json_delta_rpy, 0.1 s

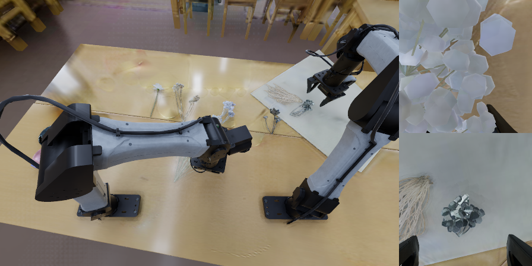R 402 -459 105, 1 -5 -100, -92 -40 1, 73. L 130 -22 64, 6 0 -100, -22 -98 -2, 34. Camera -32 2 617, 46 1 -89, 1 -100 -1

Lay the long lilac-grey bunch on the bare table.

{"right": {"grip": 0.75}, "left": {"position": {"x": 0.9, "y": 0.4, "z": 12.6}, "grip": 0.00}}
